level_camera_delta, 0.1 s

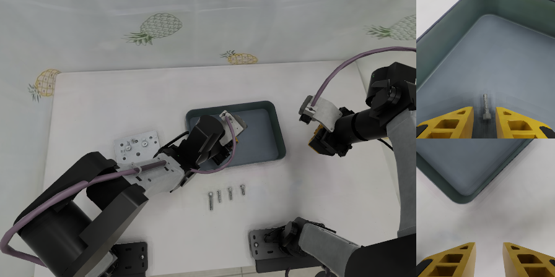R 285 557 186, -22 97 14, 57 1 82, 21. L 89 667 226, 61 62 50, 63 0 -77, 17. Camera 702, 4 95 31, 100 -4 0

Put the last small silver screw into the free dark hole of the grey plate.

R500500500500500500500 L501519501497502503501
